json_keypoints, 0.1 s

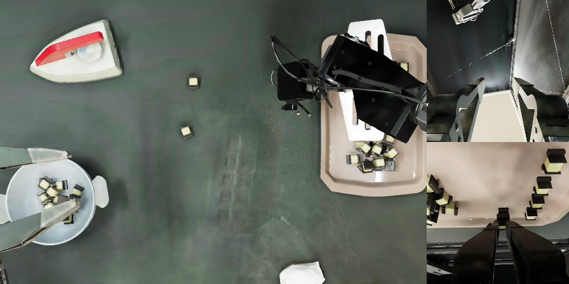R 270 -237 45, -1 -47 -88, 100 -3 0, 12. L 148 130 368, 19 -93 33, 98 20 0, 42. Camera 145 7 861, 7 0 -100, -1 -100 0
{"right": {"points": [271.4, -181.4, 150.8, 253.9, -236.8, 44.6, 285.8, -237.8, 44.6]}, "left": {"points": [125.5, 240.9, 328.3, 178.5, 136.1, 368.0, 117.6, 123.7, 367.8]}}

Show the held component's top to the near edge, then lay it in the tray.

{"right": {"points": [274.7, -182.0, 136.4, 262.7, -235.3, 29.0, 282.7, -235.9, 29.0]}, "left": {"points": [125.4, 240.9, 328.4, 178.8, 136.2, 368.0, 117.3, 123.6, 367.8]}}
